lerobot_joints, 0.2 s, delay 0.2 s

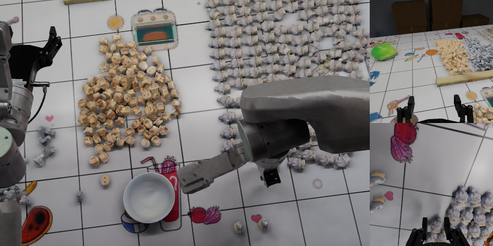R joints 83 33 -117 -110 29 62 37, 297 -139 37, 2 -10 -99, 98 20 0, 29. L joints 0 14 1 -102 -10 28 -4, 563 247 148, 95 -11 -29, -12 -99 -4, 70. Camera 126 27 874, 31 -4 -95, -13 -99 0
{"right_j1.pos": 82.9, "right_j2.pos": 32.7, "right_j3.pos": -117.4, "right_j4.pos": -110.4, "right_j5.pos": 29.1, "right_j6.pos": 61.9, "right_j7.pos": 36.6, "right_grip.pos": 41, "left_j1.pos": 0.0, "left_j2.pos": 13.5, "left_j3.pos": 0.9, "left_j4.pos": -101.7, "left_j5.pos": -10.4, "left_j6.pos": 28.1, "left_j7.pos": -4.1, "left_grip.pos": 100}

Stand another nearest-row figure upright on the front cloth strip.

{"right_j1.pos": 79.7, "right_j2.pos": 31.3, "right_j3.pos": -117.6, "right_j4.pos": -107.7, "right_j5.pos": 28.7, "right_j6.pos": 61.0, "right_j7.pos": 34.7, "right_grip.pos": 40, "left_j1.pos": 0.0, "left_j2.pos": 13.5, "left_j3.pos": 0.9, "left_j4.pos": -101.7, "left_j5.pos": -10.4, "left_j6.pos": 28.1, "left_j7.pos": -4.1, "left_grip.pos": 100}
